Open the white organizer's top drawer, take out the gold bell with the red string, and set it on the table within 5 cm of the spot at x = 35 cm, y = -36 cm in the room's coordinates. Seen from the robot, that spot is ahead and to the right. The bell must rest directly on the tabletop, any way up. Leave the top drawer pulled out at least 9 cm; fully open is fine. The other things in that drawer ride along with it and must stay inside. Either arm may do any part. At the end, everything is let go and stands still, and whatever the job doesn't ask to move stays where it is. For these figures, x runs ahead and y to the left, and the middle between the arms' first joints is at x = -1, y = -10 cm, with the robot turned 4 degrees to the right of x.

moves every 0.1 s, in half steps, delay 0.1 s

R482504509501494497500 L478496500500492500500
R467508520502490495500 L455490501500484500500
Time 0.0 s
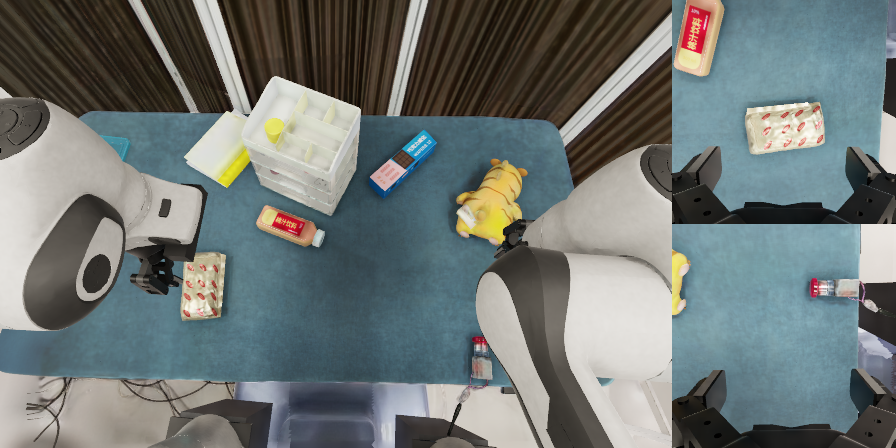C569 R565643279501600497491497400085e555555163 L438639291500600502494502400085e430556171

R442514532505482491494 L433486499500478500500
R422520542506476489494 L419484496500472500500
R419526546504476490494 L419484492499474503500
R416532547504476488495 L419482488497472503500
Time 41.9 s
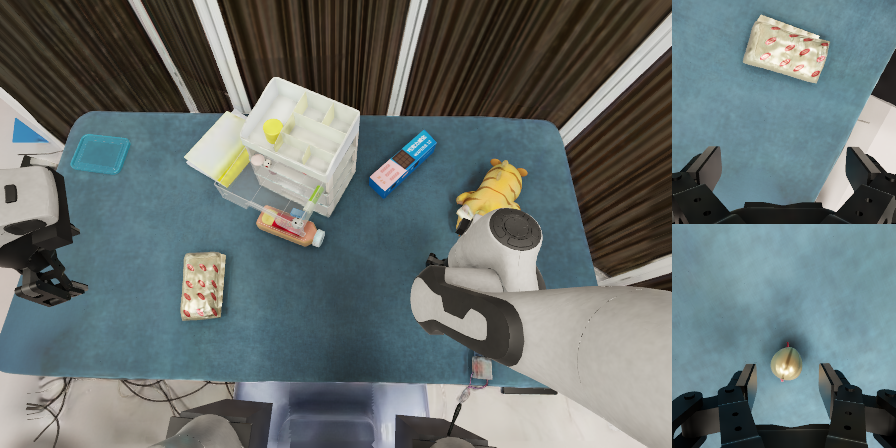C569 R561699293500600499588499453044e558550219 L403632285499600502536502407085e437557169

R499448487
R500478485
R500496485
R500498489
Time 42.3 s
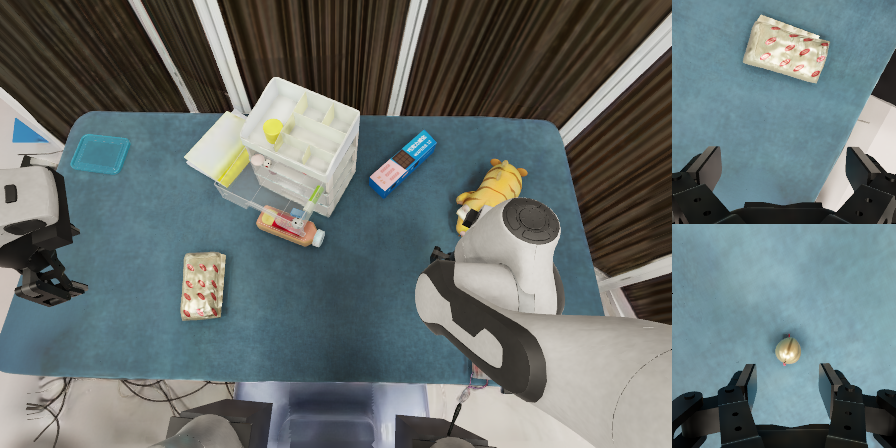C569 R561691293500600501588500453044e558548208 L403632285499600502536502407085e437557169

R501496493
R500494496
R501494497
R502494499
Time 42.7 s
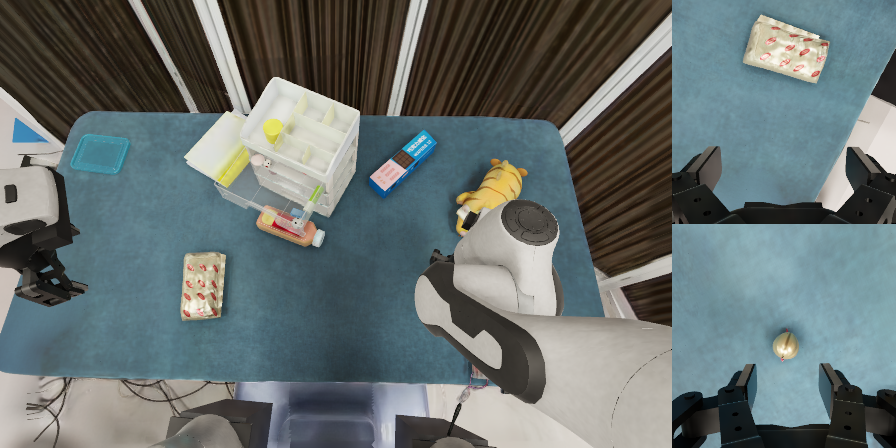C569 R561691292500600500588500453044e558548208 L403632285499600502536502407085e437557169

R503494501
R503494501
R503496501
R503498501
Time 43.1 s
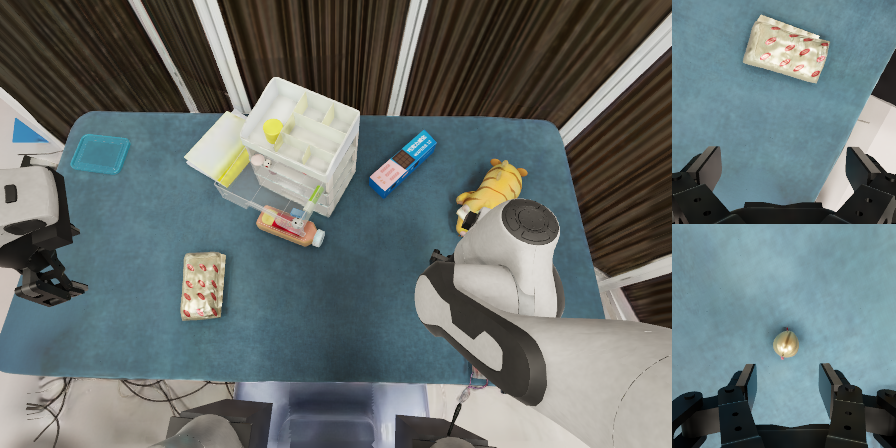C569 R561691292500600500589500454044e557548207 L403632285499600502536502407085e437557169

hold
hold
hold
hold
hold
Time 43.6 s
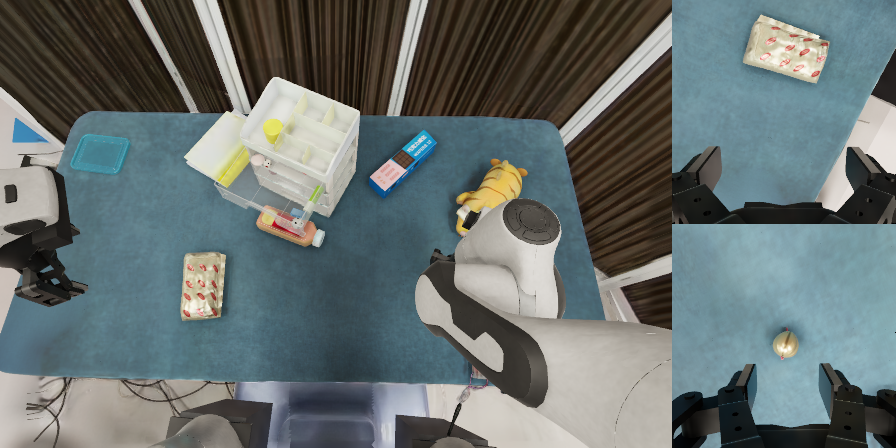C569 R561690292500600500589500454044e557548207 L403632285499600502536502407085e437557169

hold
hold
hold
hold
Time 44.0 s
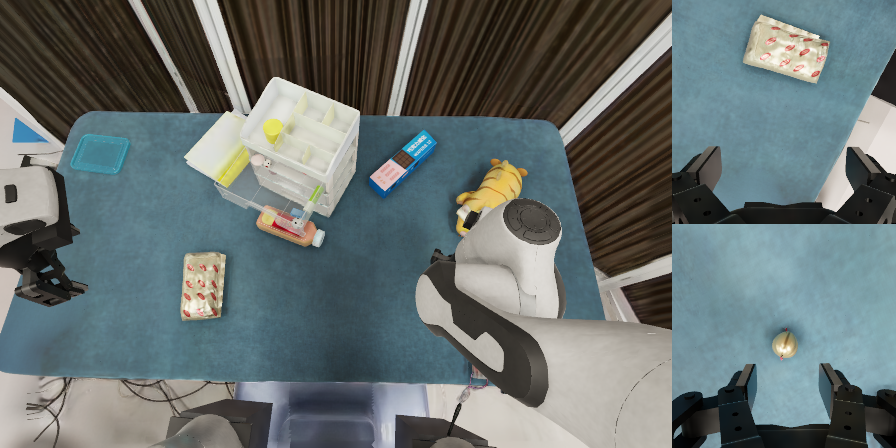C569 R561690292500600500589500454044e557548207 L403632285499600502536502407085e437557169

hold
hold
hold
hold
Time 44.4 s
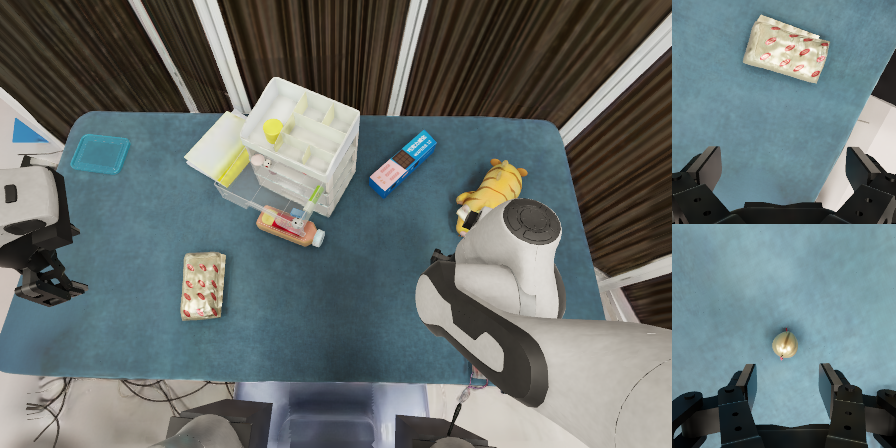C569 R561690292500600500589500454044e557548207 L403632285499600502536502407085e437557169

hold
hold
hold
hold
